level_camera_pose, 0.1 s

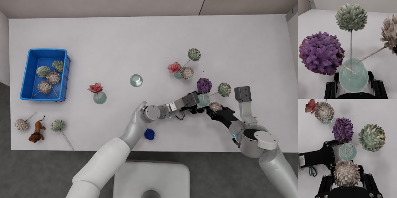R 259 776 165, -22 77 60, 98 17 14, 47. L 236 873 220, 89 34 31, 33 0 -94, 60. Camera 895, 0 97 25, 100 0 0
R565694291478577560598517514047 L559718305589534531533500406060

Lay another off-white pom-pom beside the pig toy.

R565692290478577561598517514018 L559718305589534531533500406047
